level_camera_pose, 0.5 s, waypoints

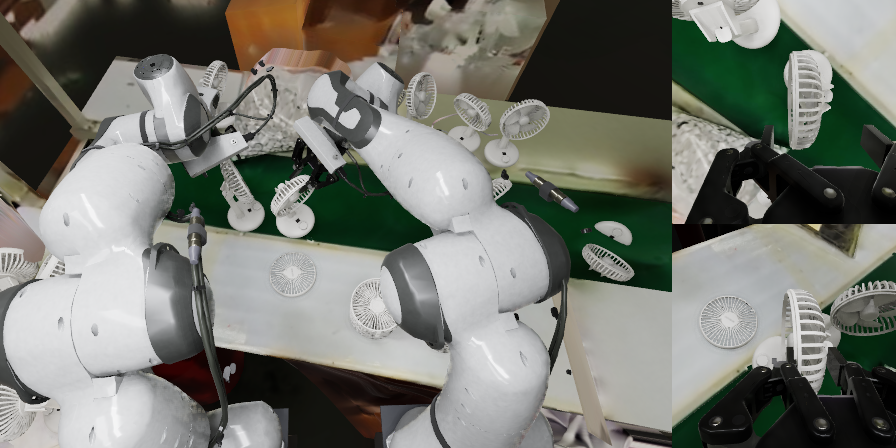R -90 804 546, -58 78 -22, -62 -25 74, 39. L -284 794 586, 7 99 13, -86 12 -50, 89. Camera 1052, 0 88 47, 100 0 0
R477701386442578478438475574039 L429699397507599513414512450089

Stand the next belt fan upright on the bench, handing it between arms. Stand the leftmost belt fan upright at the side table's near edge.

R477701386442578478438475574000 L429699398507599512414512450089
